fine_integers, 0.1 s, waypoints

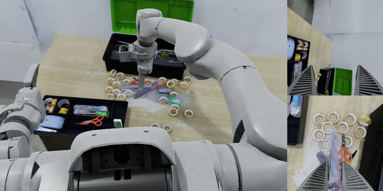R 642 -62 40, 6 8 -99, 100 -6 6, 36. L 440 266 277, 93 3 -36, 36 2 93, 119. Camera -169 -13 903, 65 -5 -76, -8 -100 0
64245,-6201,3994,-22714,-21440,-1591,3618,44041,26616,27726,14438,15058,10289,11887

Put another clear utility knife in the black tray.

64207,-6002,3264,-22712,-21433,-1573,3846,44041,26616,27726,14438,15058,10289,11887
